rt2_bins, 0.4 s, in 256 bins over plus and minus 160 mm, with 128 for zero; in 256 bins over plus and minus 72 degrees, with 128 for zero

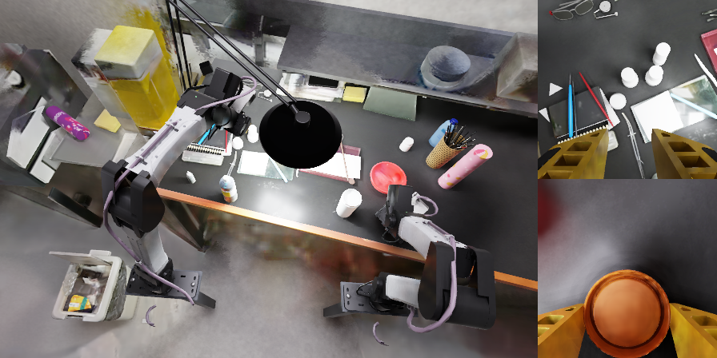R 235 -389 14, 31 -38 -87, -76 -65 0, 63. L 448 130 214, 53 -18 -83, -46 -88 -10, 34. Camera -99 -1 908, 46 3 -89, 7 -100 0

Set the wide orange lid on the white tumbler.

0 112 137 140 128 128 132 115 128 128 128 128 128 128 162
